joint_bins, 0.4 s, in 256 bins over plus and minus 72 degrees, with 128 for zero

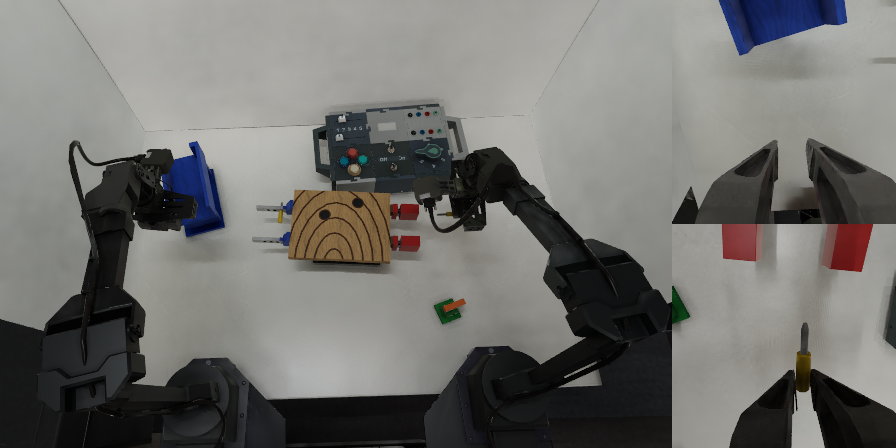R joints 8 8 20 -1 62 -82, 359 -244 168, -1 0 -100, 100 3 -1, 9. L joints 11 -1 21 0 70 16, 328 361 214, 0 0 -100, -8 -100 0, 18. Camera -20 32 1017, 39 -1 -92, -4 -100 -1

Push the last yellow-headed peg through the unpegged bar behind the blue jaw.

142 129 128 128 128 163 0 128 128 128 128 128 128 69
